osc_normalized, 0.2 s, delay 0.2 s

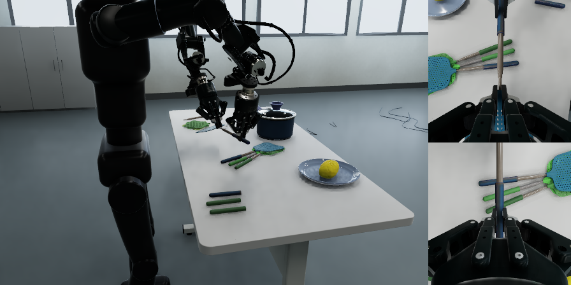R 380 -129 114, -2 28 -96, 95 31 7, 12. L 332 16 114, 24 -55 -80, -94 -33 -6, 8. Camera 69 -1220 509, 18 92 -35, 98 -19 0

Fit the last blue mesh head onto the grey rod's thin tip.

[0.000, 0.000, 0.000, 0.000, 0.000, 0.000, 1.00, 0.008, -0.020, -0.006, 0.174, 0.053, 0.014, 1.00]
